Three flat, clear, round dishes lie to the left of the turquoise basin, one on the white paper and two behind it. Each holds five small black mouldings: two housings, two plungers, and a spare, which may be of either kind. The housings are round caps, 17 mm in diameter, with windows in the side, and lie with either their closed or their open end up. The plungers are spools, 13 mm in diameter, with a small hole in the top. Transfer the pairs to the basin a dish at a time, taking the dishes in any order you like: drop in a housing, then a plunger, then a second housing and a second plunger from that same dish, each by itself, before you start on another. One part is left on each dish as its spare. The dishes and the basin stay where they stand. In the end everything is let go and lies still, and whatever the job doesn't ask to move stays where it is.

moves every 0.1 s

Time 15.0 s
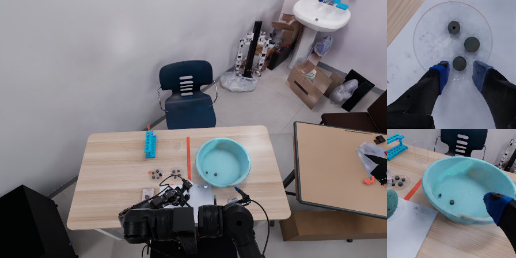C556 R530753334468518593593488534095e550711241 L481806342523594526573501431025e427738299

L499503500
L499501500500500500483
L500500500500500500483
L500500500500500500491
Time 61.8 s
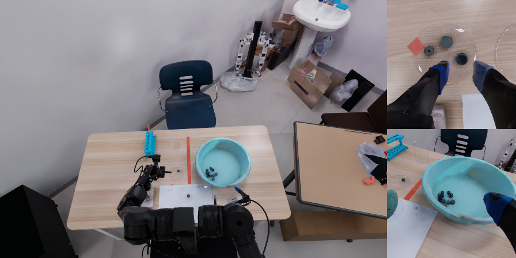C556 R530753334468518593593488534095e550711241 L444800375501594535600501494025e427734308

L503506498
L501502498
L501501499
L502501499
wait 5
L501505500
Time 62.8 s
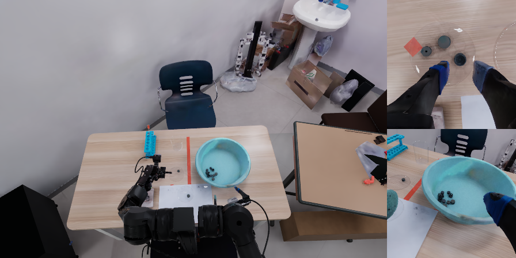C556 R530753334468518593593488534095e550711241 L444801375502594535600500494025e428735308

L501510499
L501513498
L500512499
L500510499
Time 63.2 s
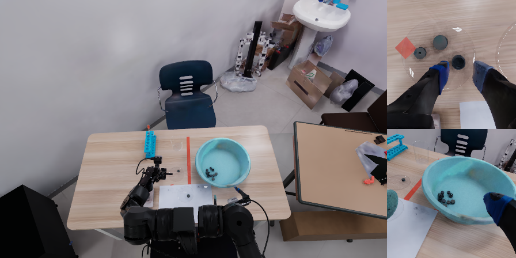C556 R530753334468518593593488534095e550711241 L445805375502594534600500494025e430735309

L499507499
L499504500
L500502501
L500500501500500500483
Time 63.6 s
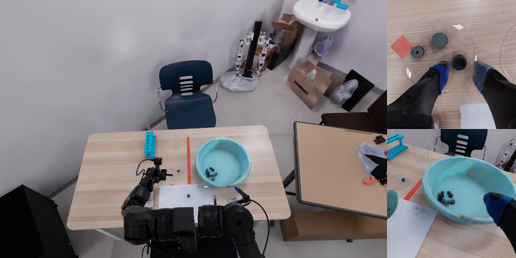C556 R530753334468518593593488534095e550711241 L445807374502594534600500494022e431736309

L500499501500500500483
L499499501500500500491
L499499501500500500494
L499499501500500500494
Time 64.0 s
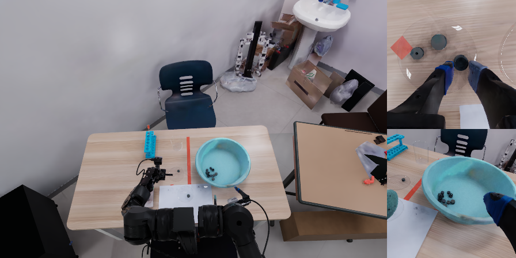C556 R530753334468518593593488534095e550711241 L445807375502594534600500494015e431736309

L499499501500500500494
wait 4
L505491500501501500490
L511483500501503500490
L528472500503508499490
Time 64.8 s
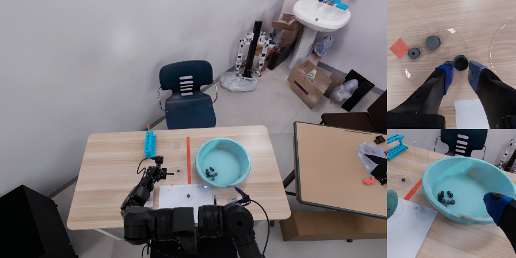C556 R530753334468518593593488534095e550711241 L448802375504594535600499491015e430735309

L538467499504512499490
L551464500505516497490
L556465499505517497490
L559467501505517498490
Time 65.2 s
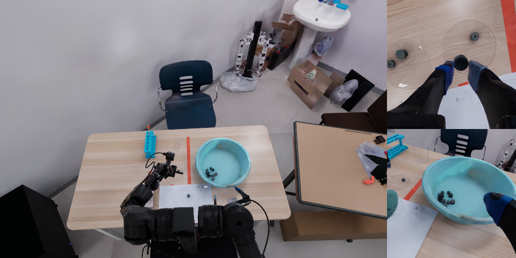C556 R530753334468518593593488534095e550711241 L466790375512592538596499472015e431735311

L564469501505517497490
L564474501505517497490
L563479501505516497490
L565490501505516498490e538499512
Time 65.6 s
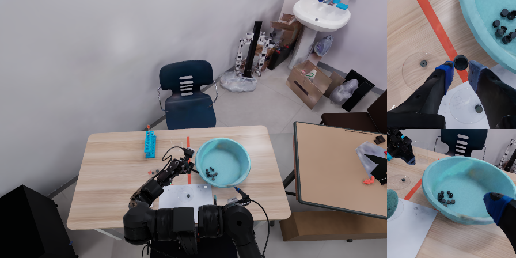C556 R530753334468518593593488534095e550711241 L488781377524588540588497453015e439734316

L564499501505516498490e542497511
L553515500503514498490
L539527503503512499490
L520529502502508501490
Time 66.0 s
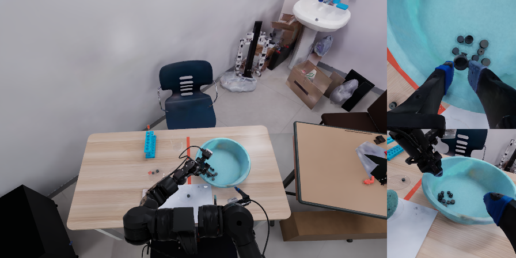C556 R530753334468518593593488534095e550711241 L512785378536585539575498434015e455733320

L508525501501505502490
L502513501500503501514
L500505500500501501509
L501500501500500500506
